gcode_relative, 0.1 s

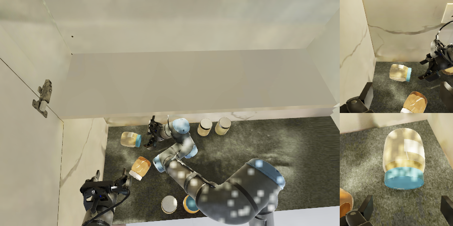R 628 102 99, 14 62 -77, 98 -22 0, 87. L 371 203 419, 84 1 -55, 1 -100 0, 87. Camera 194 27 1109, 51 -7 -86, -7 -100 3

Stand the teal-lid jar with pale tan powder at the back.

T1 G91 G1 X1.6 Y4.8 Z-5.4 A0.0 B0.0 C0.0 S87.6
